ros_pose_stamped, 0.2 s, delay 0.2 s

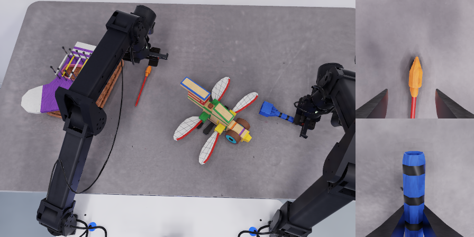R 324 -384 47, 1 5 -100, -92 38 1, 16. L 518 112 70, 25 -5 -97, -20 -98 0, 42. Camera -12 -14 824, 39 1 -92, 3 -100 0
right_pose: {position: {x: 0.3243, y: -0.3844, z: 0.0472}, orientation: {x: -0.555, y: 0.831, z: 0.016, w: 0.019}}
right_gripper: {position: 0.0157}
left_pose: {position: {x: 0.5179, y: 0.1119, z: 0.0703}, orientation: {x: 0.987, y: -0.100, z: 0.126, w: 0.011}}
left_gripper: {position: 0.0415}

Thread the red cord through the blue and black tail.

right_pose: {position: {x: 0.3233, y: -0.3844, z: 0.0491}, orientation: {x: -0.554, y: 0.832, z: 0.016, w: 0.019}}
right_gripper: {position: 0.0000}
left_pose: {position: {x: 0.5166, y: 0.1122, z: 0.0675}, orientation: {x: 0.987, y: -0.102, z: 0.121, w: 0.011}}
left_gripper: {position: 0.0420}
